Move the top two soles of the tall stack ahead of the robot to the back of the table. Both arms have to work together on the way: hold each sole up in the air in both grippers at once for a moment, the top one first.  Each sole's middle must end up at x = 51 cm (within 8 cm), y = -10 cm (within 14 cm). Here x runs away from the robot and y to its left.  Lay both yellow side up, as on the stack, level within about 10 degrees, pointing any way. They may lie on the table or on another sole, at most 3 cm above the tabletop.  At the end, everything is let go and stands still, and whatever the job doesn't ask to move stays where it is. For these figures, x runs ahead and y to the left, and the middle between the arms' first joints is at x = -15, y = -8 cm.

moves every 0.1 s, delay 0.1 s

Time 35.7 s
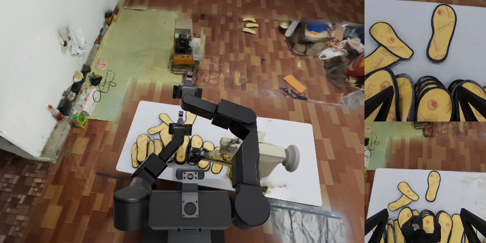C560 R513735430500584555599505491099e574695371 L503796409502584554600498499091e451775332

L485501469503491499500
L481500467503488499500
L483501470503490499500
L486503471502491499507
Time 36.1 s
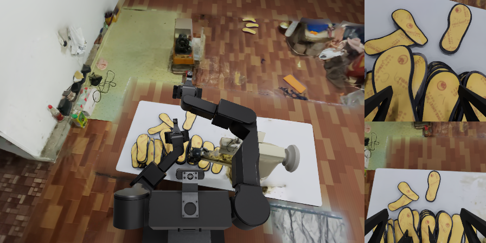C560 R513735430500584555599505491099e574695371 L498796397495582557599496514092e450781323

L484502474502490499507
L486503476501492499500
L488503481501494500500
L490505486500496500500
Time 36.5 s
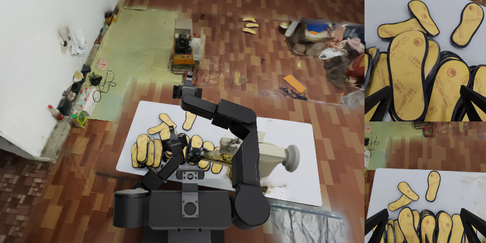C560 R513735430500584555599505491099e574695371 L494797389489581558596494526097e450784316

L491508488498496499500
L490508489498496500500e505509479
L490506491499497500500e507509477
L494507489498496497500
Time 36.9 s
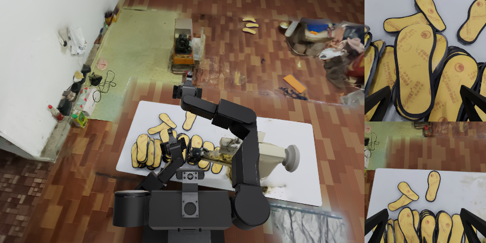C560 R513735430500584555599505491099e574695371 L492800385487582555596495529097e451786311

L495504492499497499500
L494503493499497499500
L495504493499497499500e508506484
L496503495e508505486
